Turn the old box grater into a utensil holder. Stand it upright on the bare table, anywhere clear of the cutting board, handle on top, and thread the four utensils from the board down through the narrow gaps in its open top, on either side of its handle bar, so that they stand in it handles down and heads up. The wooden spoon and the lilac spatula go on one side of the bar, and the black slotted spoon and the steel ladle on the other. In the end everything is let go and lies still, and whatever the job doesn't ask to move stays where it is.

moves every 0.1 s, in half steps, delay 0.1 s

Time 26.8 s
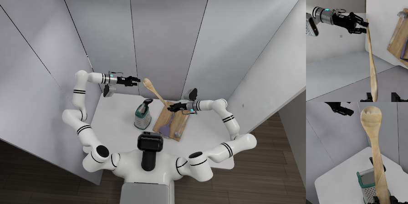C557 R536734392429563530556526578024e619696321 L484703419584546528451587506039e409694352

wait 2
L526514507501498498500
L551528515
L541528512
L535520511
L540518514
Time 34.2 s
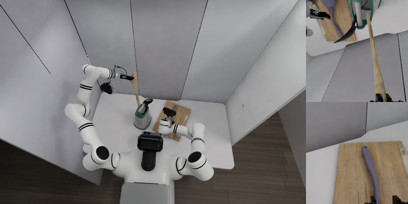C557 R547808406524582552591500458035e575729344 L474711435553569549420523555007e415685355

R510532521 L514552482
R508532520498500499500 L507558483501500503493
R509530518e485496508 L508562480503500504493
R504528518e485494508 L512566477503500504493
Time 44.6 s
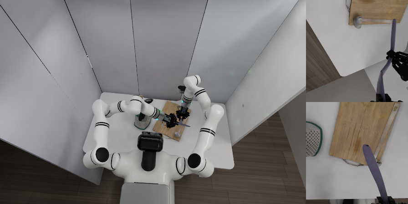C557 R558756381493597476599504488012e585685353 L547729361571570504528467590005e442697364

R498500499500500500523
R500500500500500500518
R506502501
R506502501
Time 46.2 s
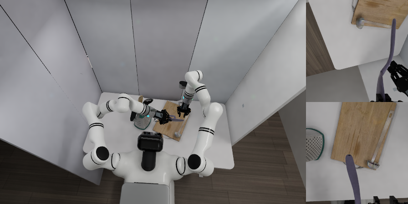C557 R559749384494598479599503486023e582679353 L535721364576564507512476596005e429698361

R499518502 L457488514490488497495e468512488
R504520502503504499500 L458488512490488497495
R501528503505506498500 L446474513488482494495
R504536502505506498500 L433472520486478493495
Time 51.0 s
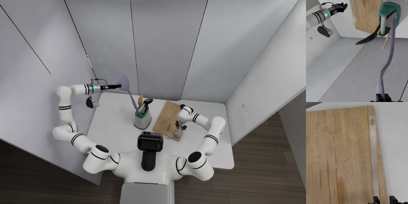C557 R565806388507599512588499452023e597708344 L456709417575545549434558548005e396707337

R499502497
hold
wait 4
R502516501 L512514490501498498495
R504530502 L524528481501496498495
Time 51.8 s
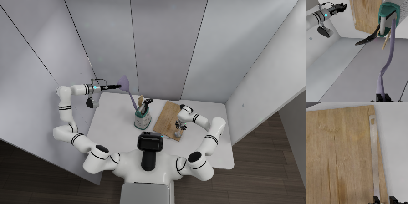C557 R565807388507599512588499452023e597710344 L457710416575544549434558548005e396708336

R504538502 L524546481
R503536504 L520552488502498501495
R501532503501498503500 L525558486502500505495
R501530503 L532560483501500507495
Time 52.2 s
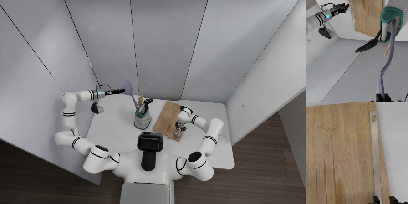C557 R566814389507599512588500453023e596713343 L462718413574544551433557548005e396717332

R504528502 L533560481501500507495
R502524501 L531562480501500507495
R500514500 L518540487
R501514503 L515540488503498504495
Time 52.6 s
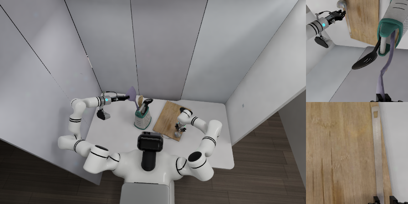C557 R566819389506599512588500453023e595716342 L469730409572548551430553548005e398724328

R502520505 L521554486503498506495
R502516501 L517546484
R500512500 L514542494502500505495
R501512503 L519556494503500508495
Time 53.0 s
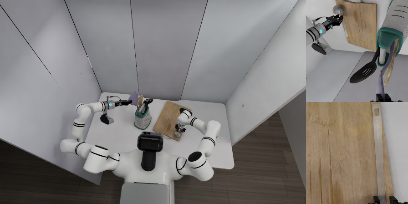C557 R567822389506599512588500453023e594718342 L472739407570550552428550549005e400730324

R502510501 L515544492e522532489
R500508500 L509538500501498503495e523530491
R502506501 L510544503502500505495
R502506501 L512548499502500505495
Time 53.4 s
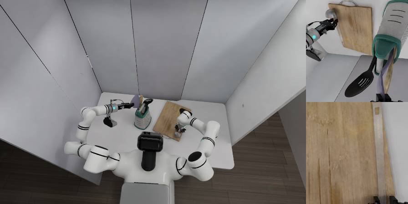C557 R567823390506599512588501453023e593719342 L475749406567552552426546549005e403735322

R502504501 L505524503
L503520504
R501504503 L502522505501500503495
R501504503 L500526504
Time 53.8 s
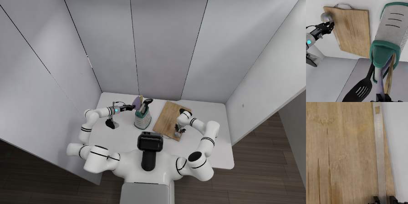C557 R567824390506599512588501453023e593719342 L476754406566553553425544550005e405738321

L498520504
L498516504
R500502500 L499514502
L501512503499500502495
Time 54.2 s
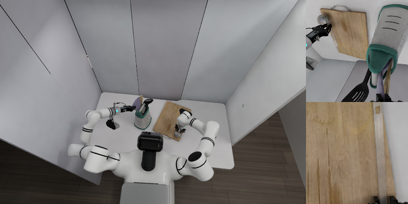C557 R567824390506599512588500453023e593719342 L476758407566554553425543550005e407740320

L499514502
R500502500 L498512504
L499510502
L499506502
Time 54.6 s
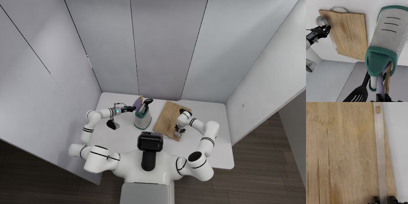C557 R567824390506599512588501453023e592720342 L477760407566554552425543550005e407740320

L497504501
L497504501
L497506501
L498506499
L498504499
L498504499
L498504499
L498504499
L498504499
L498504499
R502502501 L498504499
R503504499 L498504499
R503506499
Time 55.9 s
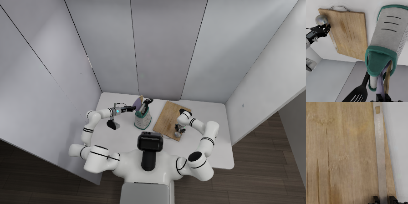C557 R567825390506599512588501453023e592720342 L477760408566554553425543550005e407740320

R500506500
R499506502
R499504502
R500504500
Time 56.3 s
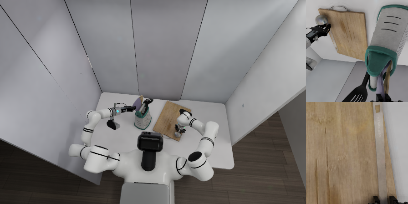C557 R567826390506599512588500453023e592720342 L477760408566554553425543550005e407740320

R500504500
R500506500
R500500500 L500500500
hold
hold
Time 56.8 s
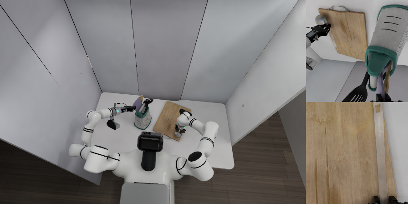C557 R567826390506599512588500453022e592721342 L477760408566554553425543550005e407740320

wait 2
R500502500
R500502500500500500495
R500504500500500500495
R498504499500500500495
R498504499
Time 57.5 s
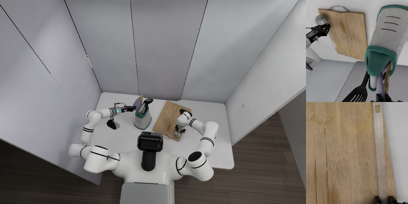C557 R567826390506599512588500453018e592721342 L477760408566554553425543550005e407740320

R498504499500500500483 L500500500500500500527
R498504499500500500484 L500500500501500498527
R497502496500500500486 L502498501501500498521
R497502496500500500486 L503494504501498498505
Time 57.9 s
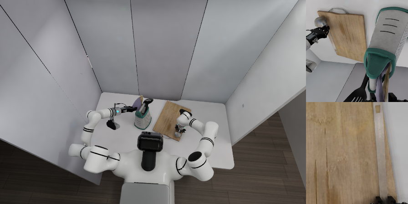C557 R567827390506599513588500453015e592721342 L476761407565555552424543550028e407740320

R499502497499500502486 L503494504
R499504497 L504494502
R499502497 L502496501
R499502497
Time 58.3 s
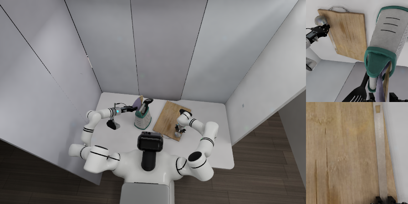C557 R567827390506599513588501453015e592721342 L476761408565555552424543549031e407740320

R499502497
R499502497
R499502497
R499502497
R499502497
R499502497
R499502497
R499472497 L486488488
R499442497 L470476475
R504448505 L471486478
R497448505499504502490 L473488479
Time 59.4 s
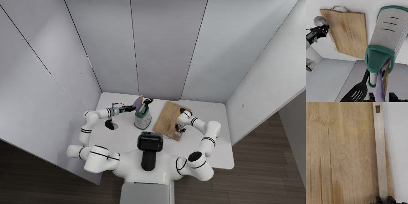C557 R567821389505599512588501453015e594717342 L474757406566554553425543550031e405739318

R483436498497506505490 L472480476
R484438505501504507490 L473482479
R478448500498508512490e513486496 L477480479
R463448494495514518490e512492495 L479474480
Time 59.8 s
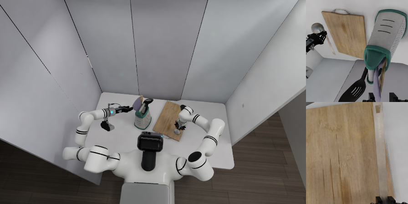C557 R563809389501599511586505450015e597712343 L469752402566554553425543550031e401737315

R454450489494514520490 L478474482
R445442489492516523490 L478466482
R433430490492520528490 L478456482
R428426492493520530490 L480450483
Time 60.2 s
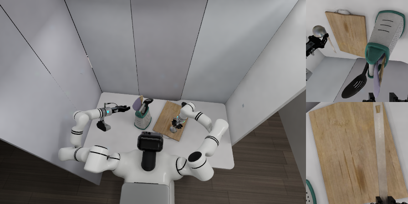C557 R552798387485599507578516440015e599710342 L465745399566554553425543549031e398732315

R430426488493520530490 L480448483
R441434492492518528490 L489470487
R449444494493516526490 L497494494
R463458497494514520490e506510492 L499504497
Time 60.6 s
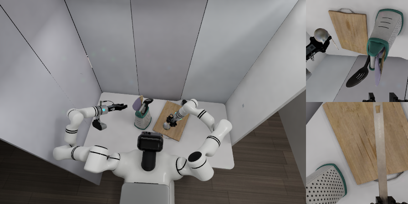C557 R537784386466594506564528429015e601708341 L462737396565554553424543549031e394727315

R463454497495514522490e507512490
R457450496493516526490
R468462497495512518490
R471458503494514520490
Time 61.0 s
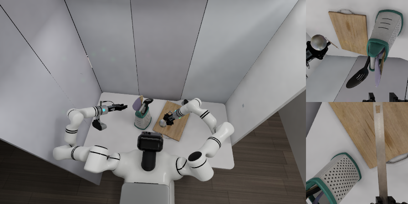C557 R529775385452587507551534421015e603710339 L462737396565554553424543550031e394727315

R463444506492518528490
R464440508492522532490
R469444508492522532490
R476446512493520530490
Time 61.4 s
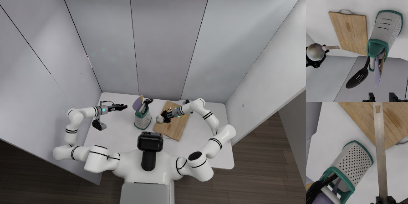C557 R522764387437577510533538414015e605711336 L462737396565554553424543549031e394727315

R478446516493520530490
R478446516492520532490
R478448516491520534490e501536476
R478448516492522532490e500538475
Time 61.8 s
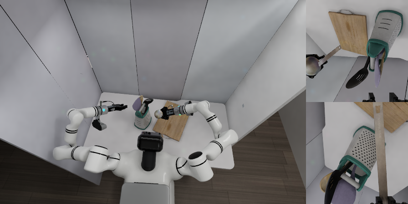C557 R518753390423562517510539408015e607716332 L462737396565554553424543549031e394727315

R476448512491520531490
R478446516492520532490
R480446517492520532490
R478448516492520532490
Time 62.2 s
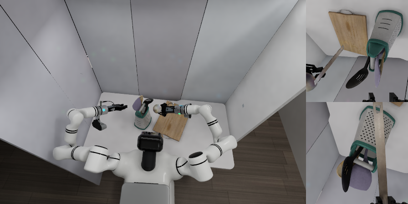C557 R514742394414545527488533406015e607722327 L462737396565554553424543549031e394727315

R478446516494522533490
R480444517494522533490
R484446519492522532490
R483446520492520532490
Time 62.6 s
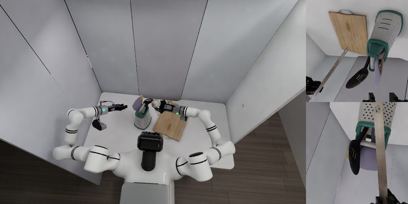C557 R509731397411526538467522408015e606729321 L462737396565554553424543549031e394727315

R481446519494520533490
R480448517493520530490
R484454514494518529490
R490466511497514519490
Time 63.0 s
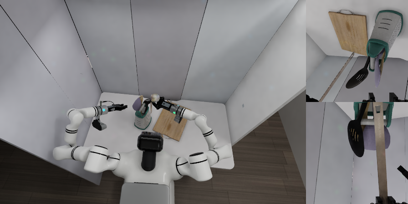C557 R506722400413511549452509413015e603734318 L462737396565554553424543549031e394727315

R486494509499508511490
R484508510502504505490e474524498
R484514510
R487510507498502504490
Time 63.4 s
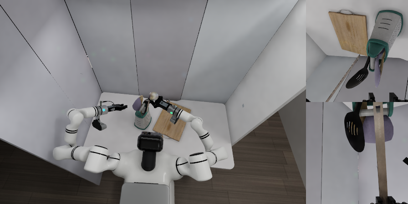C557 R503720403416503555445503416015e599739316 L462737396565554553424543549031e394727315

R488508505
R491504504
R493504505501502503490
R491504504
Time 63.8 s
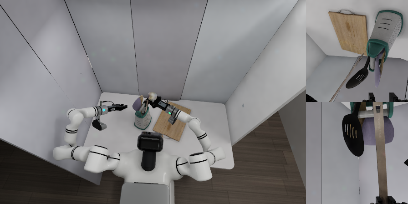C557 R501722404417502556444501417015e596741316 L462737396565554553424543549031e394727315

R491506504500502504490
R495504504
R497502501
hold
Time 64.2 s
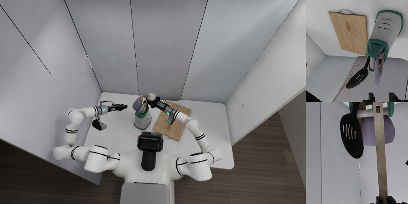C557 R499723404417500556444500417015e594742316 L462737396565554553424543549031e394727315

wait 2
R494518508501502498490
R487536511502506496490
R486548509
R492550507
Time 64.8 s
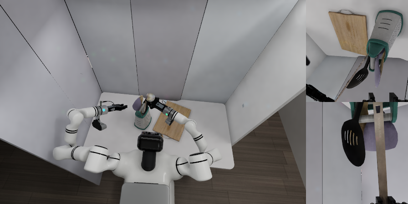C557 R498727406419501558442501419015e592744315 L462737396565554553424543549031e394727315

R493558505
R489560503495500502490
R487566502
R487568502
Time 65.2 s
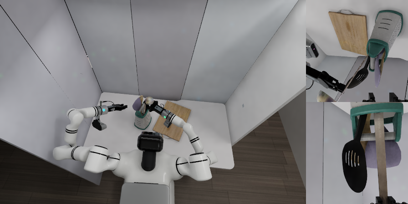C557 R496741407419503559441503419015e586748311 L462737396565554553424543549031e394727315

R488568501495500502490
R488566501e476510494
R491536500e496500503
R496538500496500500490
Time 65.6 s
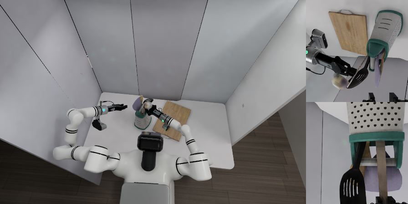C557 R494755408419504559441502419015e580751309 L462737396565554553424543549031e394727315

R497554501
R495564497
R491550495496498503490
R493538496e495500509
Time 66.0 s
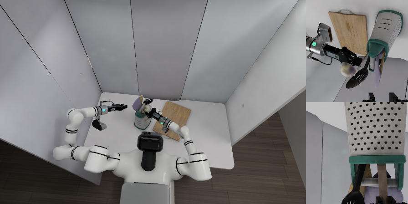C557 R494767408420506559441502419015e576752308 L462737396565554553424543549031e394727315

R494516499e509496509
R499514502
R504520502
R498518499
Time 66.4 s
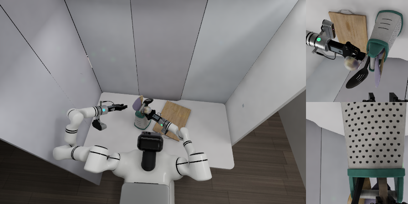C557 R494772408419507559441501419015e576752309 L462737396565554553424543549031e394727315

R495510497499498502490e507496508
R496508498e513494509
R503508504
R503510504
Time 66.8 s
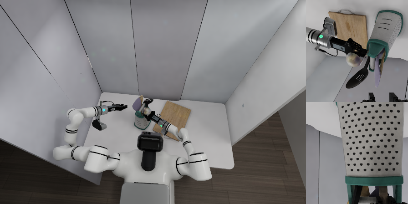C557 R493775407419506558442500419015e575752310 L462737396565554553424543549031e394727315

R498506499
R496504498500500500490
R498506499e511496506
R500506500e512496506
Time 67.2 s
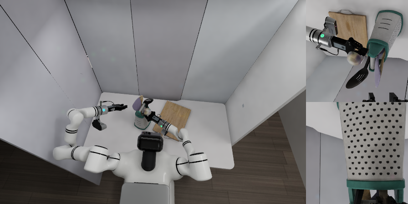C557 R493777408419507559441501419015e575752311 L462737396565554553424543549031e394727315

R507504504
R505504503
R504504502
R504504502
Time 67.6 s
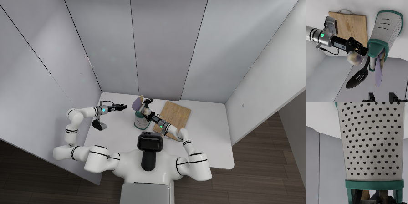C557 R493777407419506558442501419015e576752312 L462737396565554553424543549031e394727315

R504504502
R502504501
R502504501
R502504501498500499514
R502504501498500499514
R500502500500500500512
R496492498
R496494498
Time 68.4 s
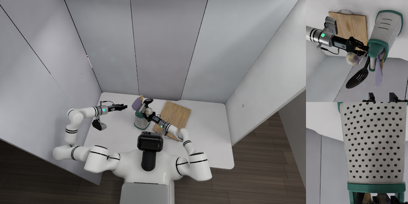C557 R493778408419508559441501419027e577751312 L462737396565554553424543549031e394727315

R498496499
R498496499
R523498482
R547498466
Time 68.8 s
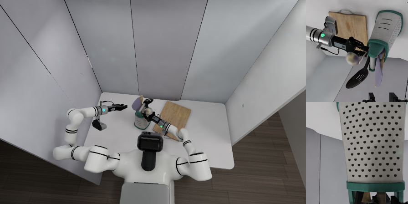C557 R493777407419507558442501419027e577752311 L462737396565554553424543549031e394727315

R561508462
R563506461
R560504459
R555504463
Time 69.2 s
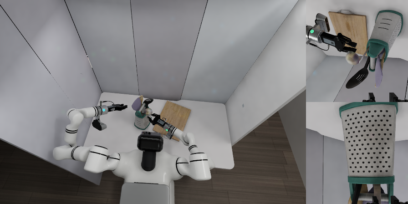C557 R502777400419506558442501419027e583751304 L462737396565554553424543549031e394727315

R534504477e529490479
R540478471e545480469
R556450462
R547472475
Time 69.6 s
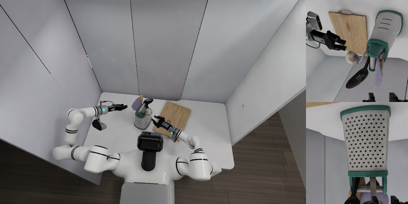C557 R512772393419506558442500419027e591749297 L462737396565554553424543549031e394727315

R520502492
R503504499
hold
hold
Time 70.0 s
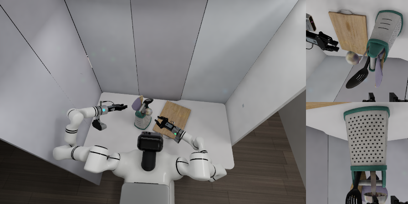C557 R516771391419507558441501419027e595746293 L462737396565554553424543549031e394727315

hold
hold
hold
hold
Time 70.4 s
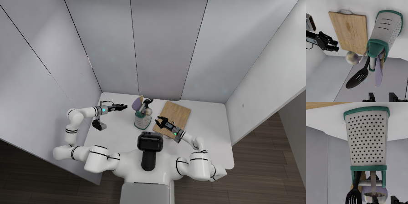C557 R516771391419507558441501419027e595746293 L462737396565554553424543549031e394727315

hold
hold
hold
hold
